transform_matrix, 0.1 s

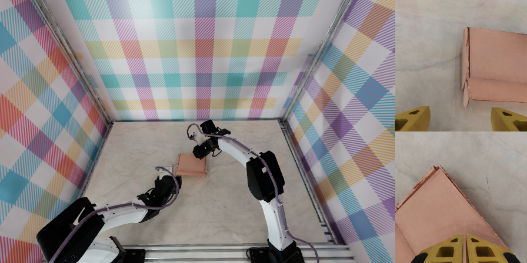R 442 1 86, 18 51 -84, 69 -68 -26, 0. L 316 119 82, 83 -12 -55, -8 -99 11, 49. Camera -56 -8 860, 64 0 -77, -1 -100 -1
right matrix: 0.704 0.687 0.181 0.442 0.530 -0.677 0.510 0.001 0.473 -0.263 -0.841 0.086; gripper: 0.000
left matrix: 0.558 -0.077 0.827 0.316 0.047 -0.991 -0.124 0.119 0.829 0.108 -0.549 0.082; gripper: 0.049

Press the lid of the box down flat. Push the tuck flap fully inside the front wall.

right matrix: 0.711 0.683 0.168 0.439 0.536 -0.681 0.499 0.003 0.455 -0.265 -0.850 0.057
left matrix: 0.610 -0.091 0.787 0.343 0.107 -0.975 -0.195 0.109 0.785 0.203 -0.585 0.087; gripper: 0.050
